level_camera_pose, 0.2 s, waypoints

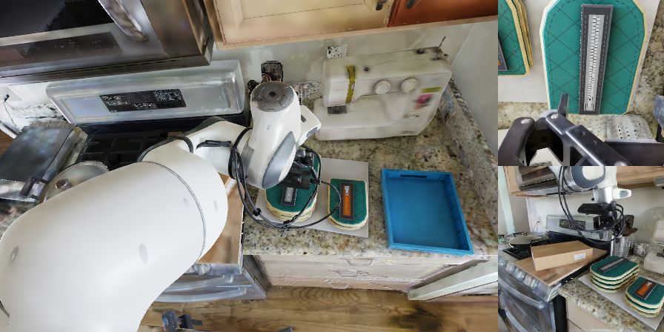R 9 632 401, 5 97 22, -97 -1 23, 84. Camera 847, -13 83 54, 99 15 0
R502658350505597522403499523084

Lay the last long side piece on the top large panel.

R500653344505598520403500524088
